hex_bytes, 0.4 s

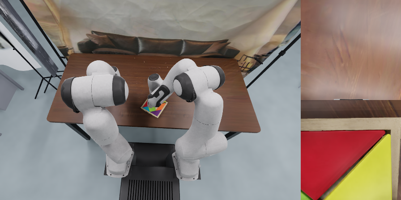R 77 1096 589, 13 99 -7, 53 -1 85, 65. L -211 1008 590, -1 100 0, -23 0 97, 0. Camera 1125, 2 88 48, 100 -2 0

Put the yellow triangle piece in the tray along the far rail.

812807801800800800346800800800800800800FFF
